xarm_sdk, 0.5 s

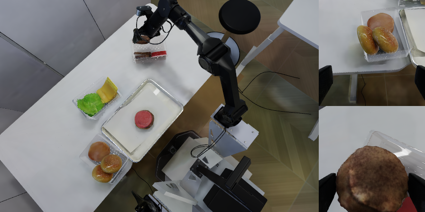R 566 -269 121, 42 33 -85, -14 -90 -42, 87. L 95 289 168, 80 3 -61, 0 -100 -6, 100. Camera 161 42 759, 16 -18 -97, -73 -68 1
right.set_servo_cartesian([566.2, -268.6, 120.6, -153.6, -19.2, -18.3])
right.set_gripper_position(742)
left.set_servo_cartesian([95.4, 288.6, 167.9, -174.7, -52.5, -4.4])
left.set_gripper_position(850)

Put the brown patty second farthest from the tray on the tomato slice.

right.set_servo_cartesian([563.9, -269.5, 124.8, -153.8, -19.2, -17.8])
right.set_gripper_position(690)
